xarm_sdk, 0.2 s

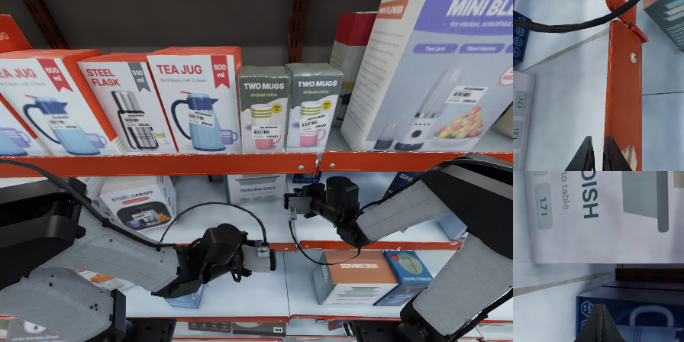R 373 -119 420, 82 46 -33, 37 1 93, 0. L 205 11 377, 59 -62 -52, -72 -10 -69, 9. Camera -76 12 883, 77 1 -64, 1 -100 -1
right.set_servo_cartesian([372.9, -118.6, 420.1, 109.3, -9.5, 116.1])
right.set_gripper_position(0)
left.set_servo_cartesian([204.7, 11.1, 377.0, -127.0, -30.0, -116.0])
left.set_gripper_position(78)

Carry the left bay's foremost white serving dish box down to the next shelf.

right.set_servo_cartesian([376.9, -118.5, 418.2, 109.3, -8.4, 116.0])
left.set_servo_cartesian([221.9, 34.0, 383.7, -125.9, -27.2, -115.6])
left.set_gripper_position(0)
